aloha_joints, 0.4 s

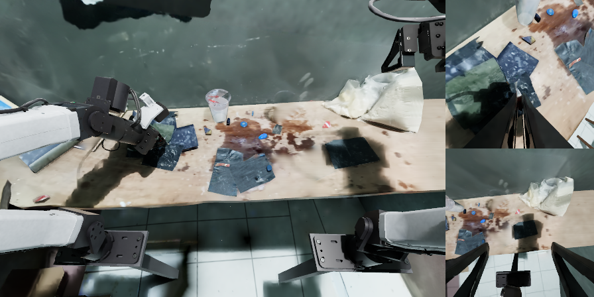R joints -13 76 99 -84 -6 -11, 274 -359 320, 49 -1 -87, -2 -100 0, 98. L joints -12 73 38 -25 17 22, 279 200 84, 41 -39 -82, -64 -77 5, 10. Camera -90 -9 559, 58 4 -81, 2 -100 -3
[-0.209, 1.269, 0.663, -0.435, 0.300, 0.386, 0.11, -0.232, 1.332, 1.731, -1.463, -0.101, -0.186, 1.00]

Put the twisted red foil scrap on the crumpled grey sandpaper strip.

[-0.629, 1.326, 0.490, -0.030, 0.371, 0.362, 0.04, -0.232, 1.332, 1.731, -1.463, -0.101, -0.186, 1.00]
